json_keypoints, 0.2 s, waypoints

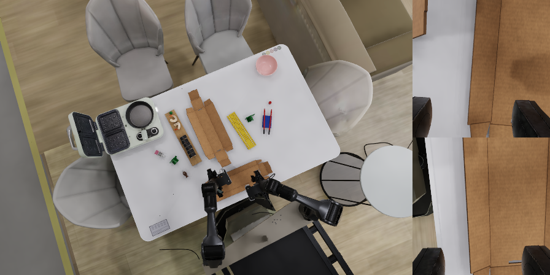R 241 -75 133, 6 16 -98, 100 -4 6, 49. L 357 101 129, 7 -27 -96, -100 1 -7, 48. Camera 401 135 1497, 13 -5 -99, -42 -91 -1
{"right": {"points": [233.2, -94.1, 251.1, 206.5, -73.4, 130.9, 275.5, -76.2, 135.0]}, "left": {"points": [348.7, 133.5, 244.4, 322.6, 101.3, 126.7, 390.6, 100.6, 131.6]}}

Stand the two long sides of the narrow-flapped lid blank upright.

{"right": {"points": [233.8, -94.3, 248.8, 207.4, -73.8, 128.6, 275.9, -76.9, 132.6]}, "left": {"points": [349.3, 134.0, 241.9, 323.0, 102.0, 124.3, 390.4, 101.3, 128.8]}}
